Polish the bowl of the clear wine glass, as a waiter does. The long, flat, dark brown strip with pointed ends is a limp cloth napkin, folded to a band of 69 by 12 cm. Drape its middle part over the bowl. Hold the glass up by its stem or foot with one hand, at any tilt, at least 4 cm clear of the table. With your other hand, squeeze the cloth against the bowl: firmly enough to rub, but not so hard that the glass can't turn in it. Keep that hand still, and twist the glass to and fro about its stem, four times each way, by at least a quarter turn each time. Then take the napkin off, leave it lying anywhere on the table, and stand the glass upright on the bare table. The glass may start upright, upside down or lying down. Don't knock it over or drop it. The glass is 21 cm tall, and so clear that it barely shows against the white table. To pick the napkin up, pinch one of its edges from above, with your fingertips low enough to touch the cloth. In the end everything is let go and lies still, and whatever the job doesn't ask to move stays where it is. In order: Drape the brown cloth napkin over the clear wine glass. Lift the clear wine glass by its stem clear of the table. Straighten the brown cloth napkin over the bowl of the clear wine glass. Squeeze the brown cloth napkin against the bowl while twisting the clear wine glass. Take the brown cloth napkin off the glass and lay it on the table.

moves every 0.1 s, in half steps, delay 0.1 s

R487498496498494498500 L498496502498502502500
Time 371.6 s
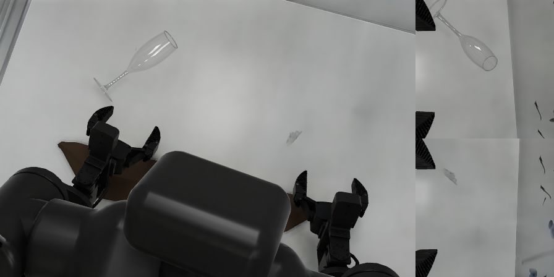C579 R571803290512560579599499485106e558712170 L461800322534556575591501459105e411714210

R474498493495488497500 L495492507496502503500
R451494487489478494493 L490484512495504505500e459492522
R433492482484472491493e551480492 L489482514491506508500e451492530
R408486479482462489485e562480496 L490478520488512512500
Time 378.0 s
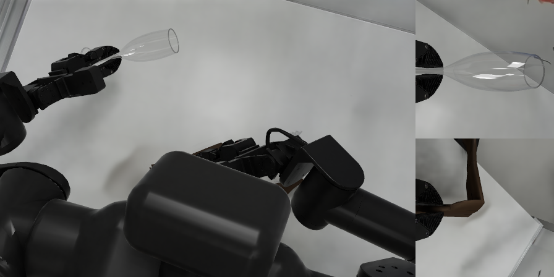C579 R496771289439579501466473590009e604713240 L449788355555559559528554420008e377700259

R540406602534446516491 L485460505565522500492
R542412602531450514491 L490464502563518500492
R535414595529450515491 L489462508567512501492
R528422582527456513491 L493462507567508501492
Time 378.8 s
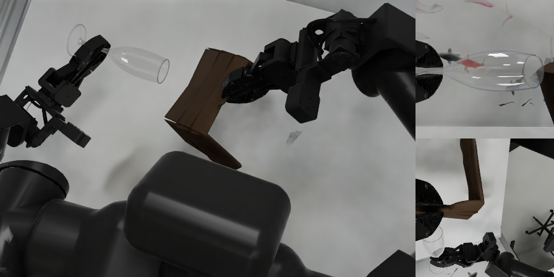C579 R510742319430570482430439538009e601700267 L446770357567489574515599501008e387713258

R505474524509488506491 L494480511543496500492
R500484510505492505491 L495484507531496500492
R495490505 L497492507520496500492
R494492499 L499494504510498500492
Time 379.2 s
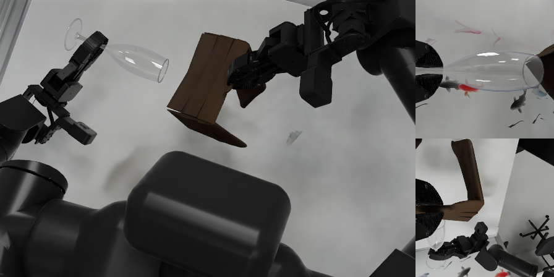C579 R511738324430569481429436530009e598698272 L445766358565470569514595529008e394720261

R493494497
R495494497
R495494497
R495496497
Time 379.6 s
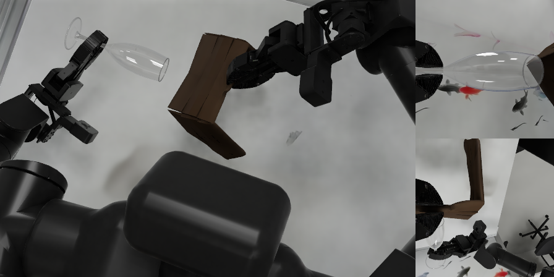C579 R511738324430568480429436530009e597698272 L445766358565468569513594531008e395721262

R495496497
R498498498
hold
hold
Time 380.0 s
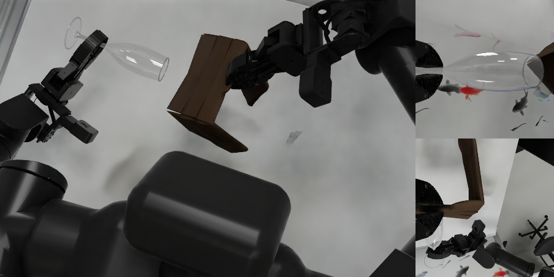C579 R511738323430568480429435529009e597698272 L445766358565468569513594531008e395721262

hold
hold
hold
hold
